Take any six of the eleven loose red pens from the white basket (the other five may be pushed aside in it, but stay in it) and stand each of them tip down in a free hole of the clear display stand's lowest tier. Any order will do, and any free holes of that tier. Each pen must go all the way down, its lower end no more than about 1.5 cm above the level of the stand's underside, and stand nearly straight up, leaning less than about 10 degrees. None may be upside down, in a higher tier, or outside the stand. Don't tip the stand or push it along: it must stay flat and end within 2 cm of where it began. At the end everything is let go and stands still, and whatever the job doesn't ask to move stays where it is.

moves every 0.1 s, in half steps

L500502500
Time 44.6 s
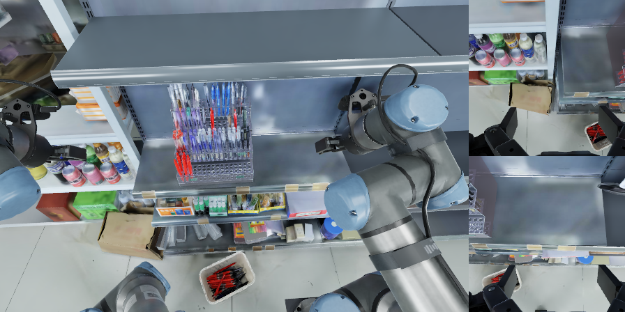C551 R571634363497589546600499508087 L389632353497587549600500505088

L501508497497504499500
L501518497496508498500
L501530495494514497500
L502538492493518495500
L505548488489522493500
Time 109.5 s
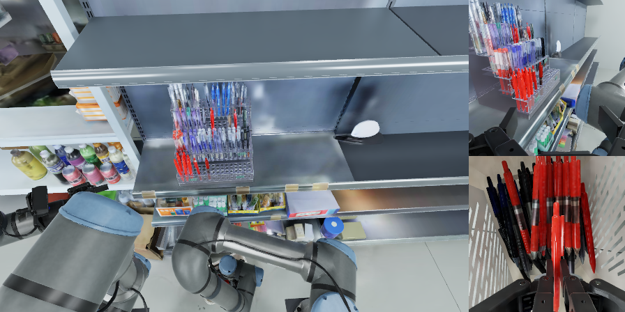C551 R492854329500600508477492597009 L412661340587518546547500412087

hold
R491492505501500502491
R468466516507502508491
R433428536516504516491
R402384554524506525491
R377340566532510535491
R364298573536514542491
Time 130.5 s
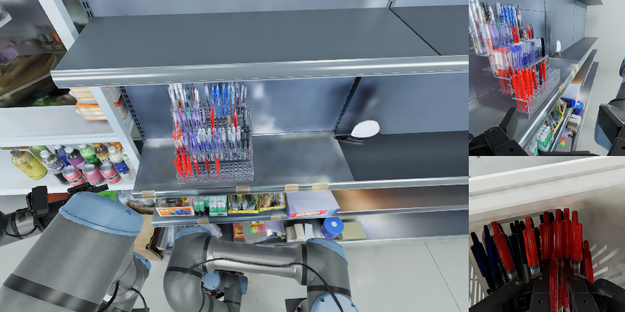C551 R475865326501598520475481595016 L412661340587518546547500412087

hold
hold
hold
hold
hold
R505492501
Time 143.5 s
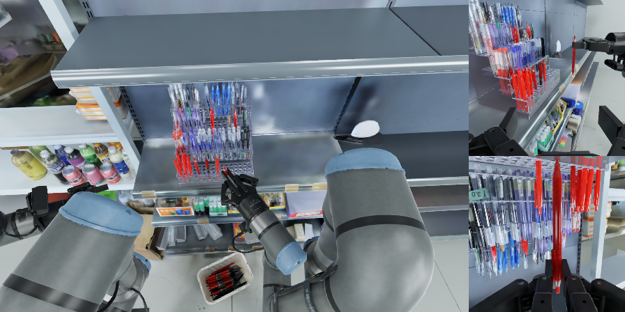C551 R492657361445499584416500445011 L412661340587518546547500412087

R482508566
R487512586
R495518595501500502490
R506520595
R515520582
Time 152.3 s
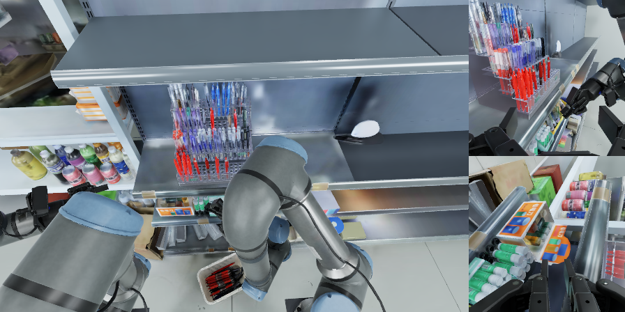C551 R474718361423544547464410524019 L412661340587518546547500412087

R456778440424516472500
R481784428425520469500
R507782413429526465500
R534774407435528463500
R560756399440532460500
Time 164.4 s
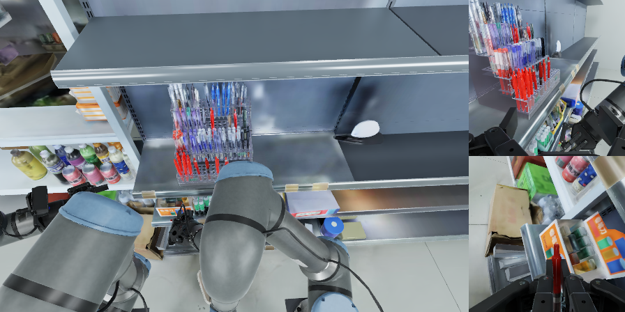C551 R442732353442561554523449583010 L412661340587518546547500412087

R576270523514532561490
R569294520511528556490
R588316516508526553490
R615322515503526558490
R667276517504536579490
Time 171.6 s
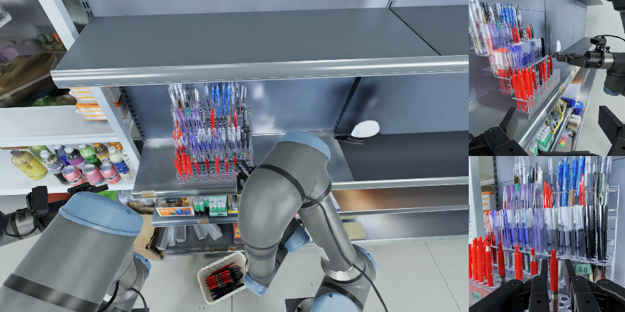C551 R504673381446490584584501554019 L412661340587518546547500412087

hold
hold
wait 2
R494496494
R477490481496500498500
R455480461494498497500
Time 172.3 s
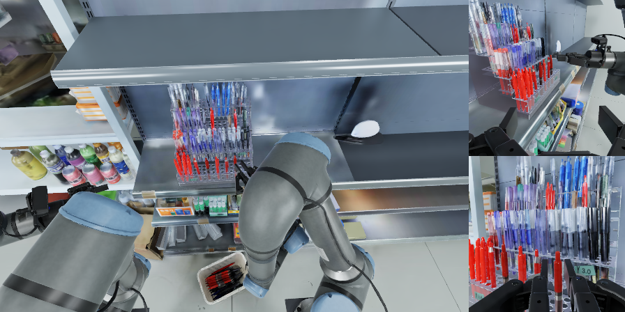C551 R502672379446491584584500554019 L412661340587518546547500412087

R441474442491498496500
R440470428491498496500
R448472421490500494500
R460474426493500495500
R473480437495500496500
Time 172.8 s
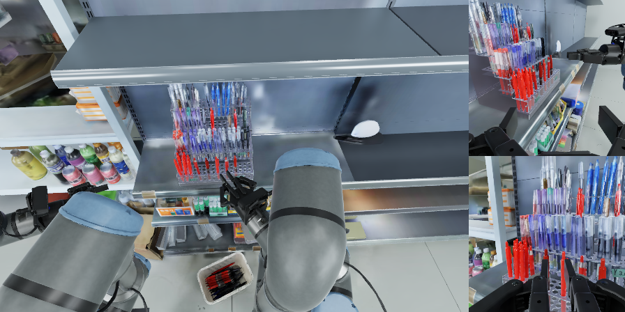C551 R491666363446499584584501554019 L412661340587518546547500412087

R486488460
R494496481
R498500497
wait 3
R490508499501498495500
R467528498502496483500
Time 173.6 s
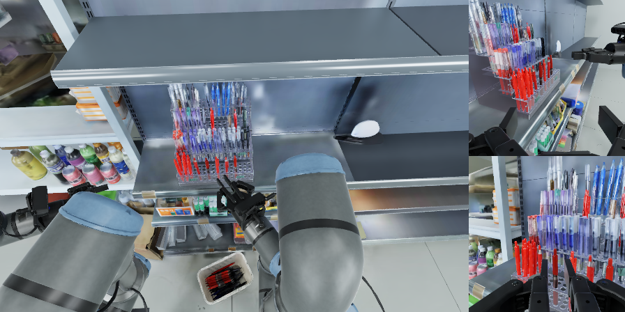C551 R489665360445500584584500555019 L412661340587518546547500412087

R431566500504490463500
R401610504504484447500
R381660506505476433500
R378710508501472421500
R389760508496466412500
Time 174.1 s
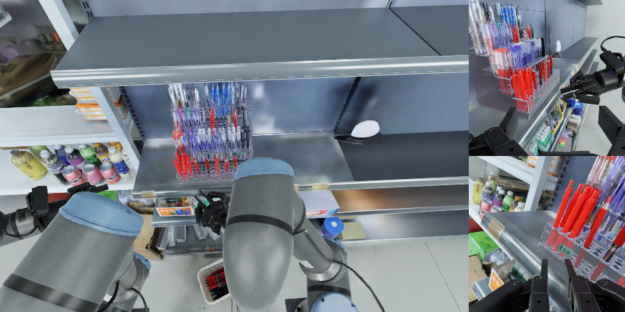C551 R465698360438527574564462567019 L412661340587518546547500412087

R418804506487462408500
R457710502489474441500
R485728495483474443500
R511766482476470438500
R513738486477474444500
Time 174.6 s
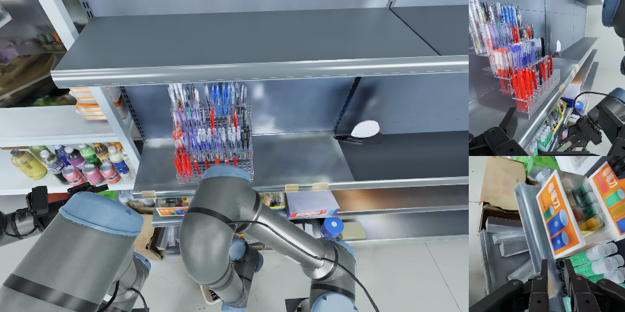C551 R458757359448567553519449584019 L412661340587518546547500412087

R540734473473474449500
R567748457465472451500
R563722461468476456500
R579698448466480464500
R592692436464480465500
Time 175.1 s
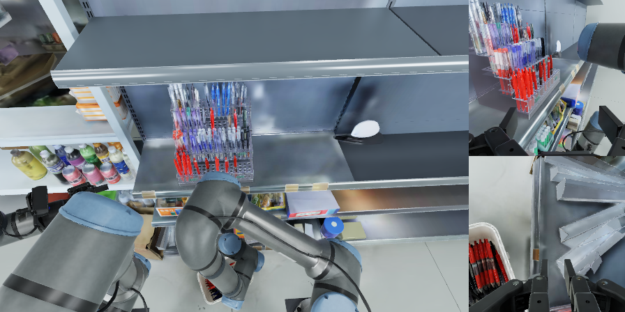C551 R471803351467591526489469594019 L412661340587518546547500412087

R627740411451476459500
R614686414456482468500
R591634429465488479500
R556578454479492487500
R526534478491496496500
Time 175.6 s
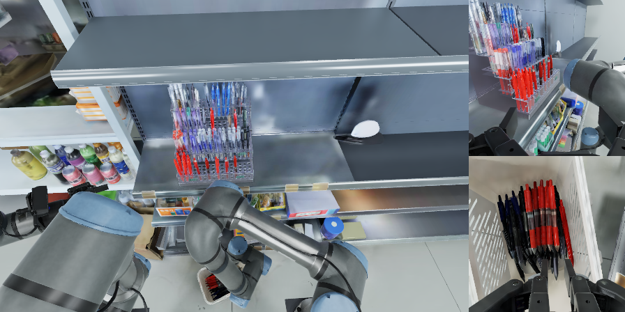C551 R491837336484599497475499597019 L412661340587518546547500412087

R508508493
hold
R503502498
hold
hold
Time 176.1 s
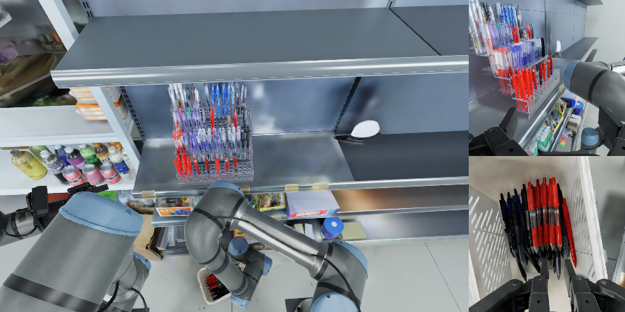C551 R492838335485599496474500597019 L412661340587518546547500412087

hold
hold
R499518503505498497500
R501560509519496494500
R505606516536492491500
R513628518546490492500
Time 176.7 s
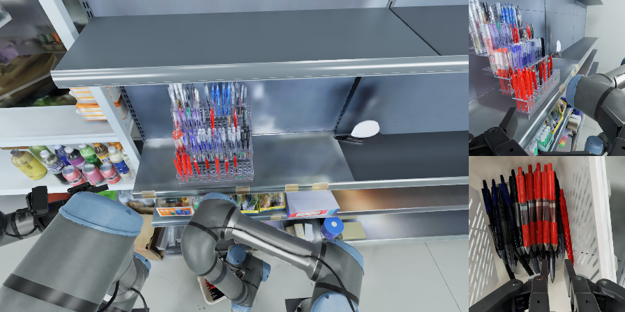C551 R493850337488599510471487595019 L412661340587518546547500412087

R517614518545490495500
R516578512533494497500
R508536507516498500500
R501508502
hold
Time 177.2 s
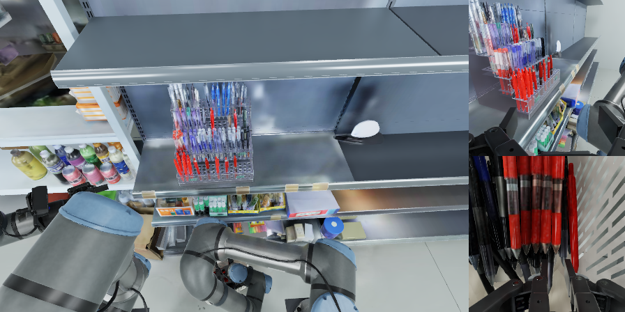C551 R495863338489596527467471590019 L412661340587518546547500412087

hold
hold
R489500493497500499494
R481500483495500499494
R474500478492500498495
R471500477492500498500
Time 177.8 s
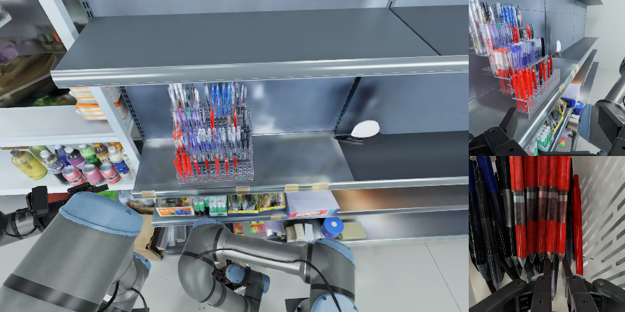C551 R492863336490597524467475591014 L412661340587518546547500412087

R472500479494500497500
R471500477494500497500
R472498479494500497500
R471498477492500498500
R469498478492500498500
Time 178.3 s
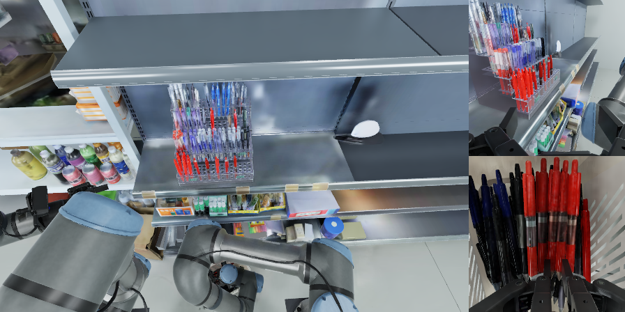C551 R487863331493598518466481592014 L412661340587518546547500412087

R471500477492500498500
R470500480492500498500
R472500479493500500500
R473498481495500499500
R476498482495500499500
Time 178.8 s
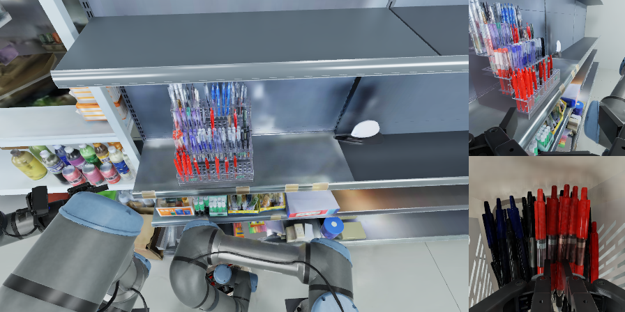C551 R482863326495599512466487593014 L412661340587518546547500412087

R477500483495500499500
R479500487495500499500
R484500488
R485498490497500499500
R485498490496500500500
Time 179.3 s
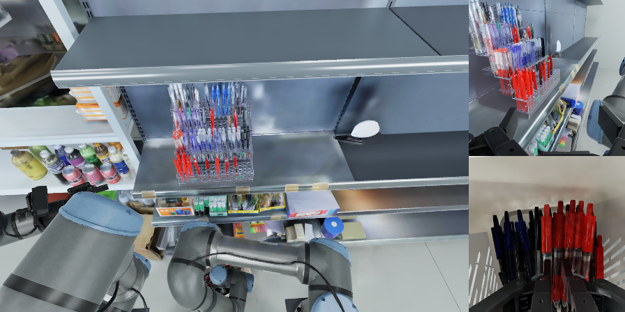C551 R479863323496599510466490593014 L412661340587518546547500412087

R485498490
R486498492497500499500
R487500494
R487500494497500499500
R487500494
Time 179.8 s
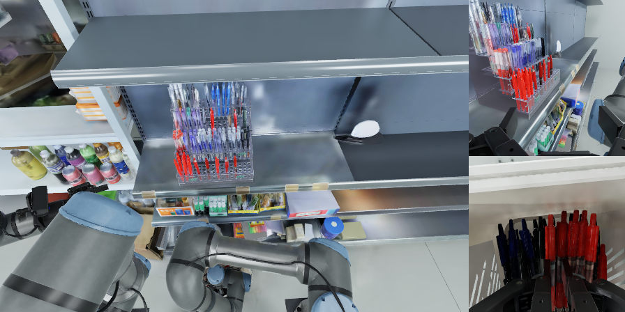C551 R476863322497600507466492594014 L412661340587518546547500412087

R489498493
R490498494497500499500
R490498494
R491498496
R492498498
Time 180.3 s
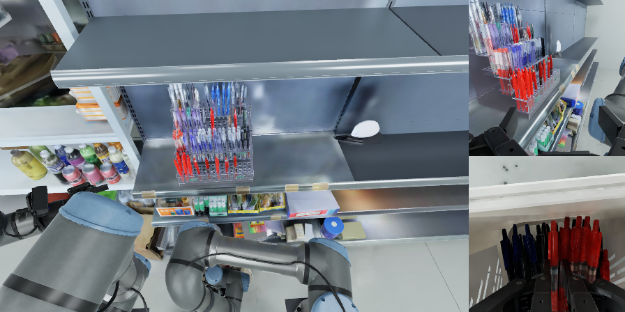C551 R475863320497600505466494594014 L412661340587518546547500412087

R492498498
R492500498497500499500
R491500496
R491498496
R494498497
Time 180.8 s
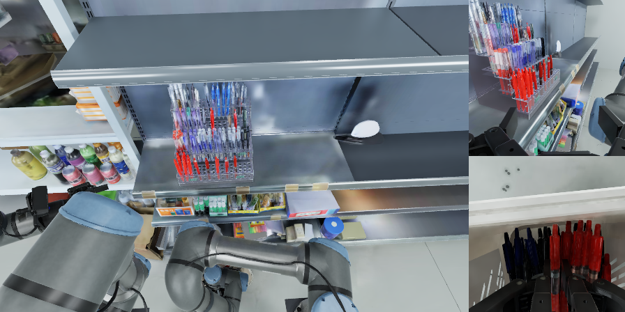C551 R474863319498600504466496594014 L412661340587518546547500412087

R492498498
R494500497
R493500495
R494498497497500499500
R495498499
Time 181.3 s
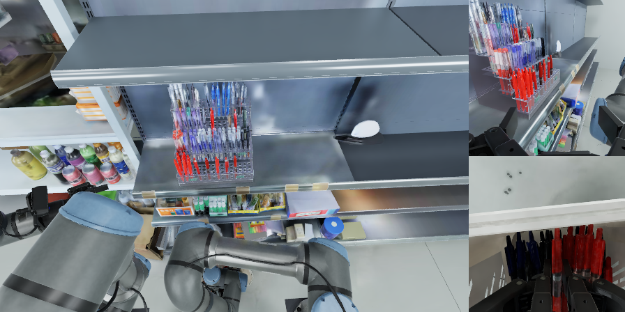C551 R473863318498600504466496594014 L412661340587518546547500412087

R496498500
R496500500
hold
hold
hold
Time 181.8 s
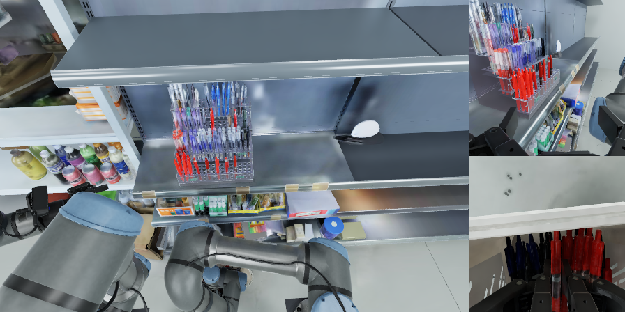C551 R473863319498600503466497594014 L412661340587518546547500412087

hold
R500502500
R500504500
R500506500
R503508501
R504508500
R504508500
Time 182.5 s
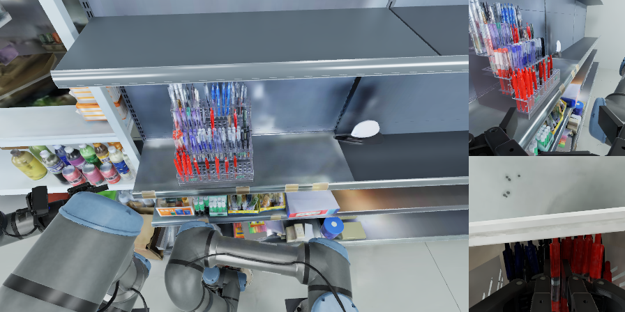C551 R472864319498600503466497594014 L412661340587518546547500412087

R504508500
R503508501
R504506500502498499500
R504506500
R504506500
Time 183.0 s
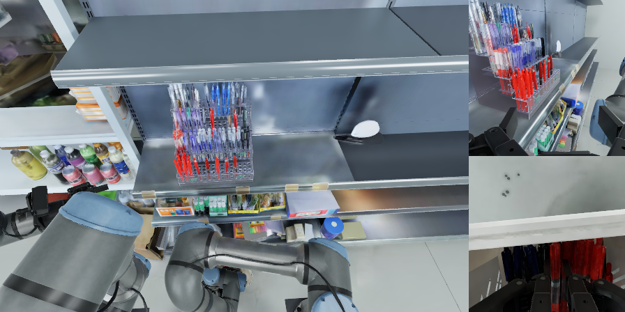C551 R472865319498600504465496594014 L412661340587518546547500412087

R504508500
R504506500
R504504500
R504502500
R504502500500500500485
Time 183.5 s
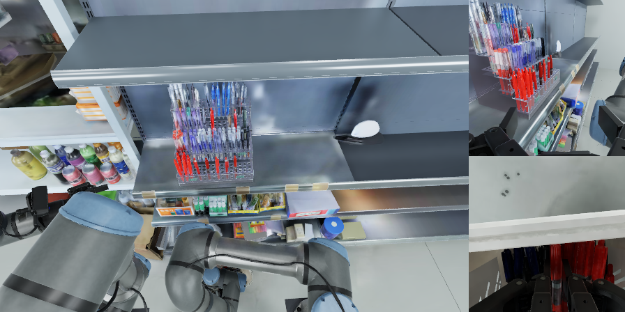C551 R472866319498600504465496594013 L412661340587518546547500412087

R504502500500500500485
R503502501500500500486
R503502501500500500489
R503502501500500500489
R503502501500502500489
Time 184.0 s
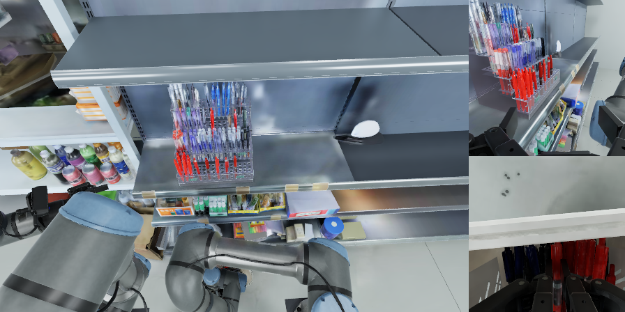C551 R472866319497600504465496594010 L412661340587518546547500412087

hold
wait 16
R503500501
R501498502
R499496503
R499494503
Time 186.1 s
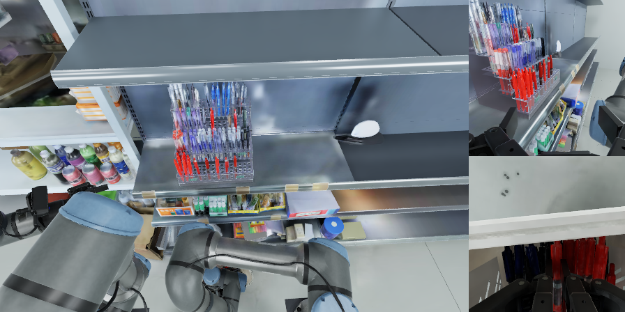C551 R472866319498600504466496594010 L412661340587518546547500412087

R497494502
R497496502
R497496502
R497498502
hold
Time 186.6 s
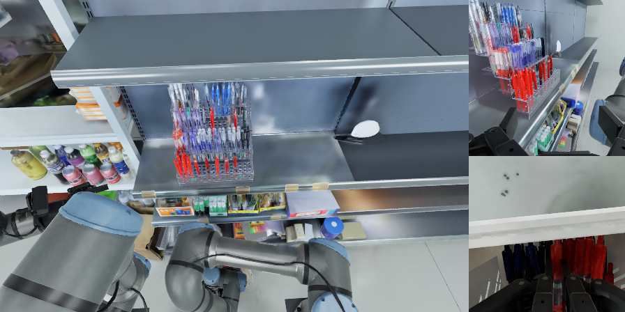C551 R472865319498600504466496594010 L412661340587518546547500412087

hold
hold
hold
hold
hold
hold
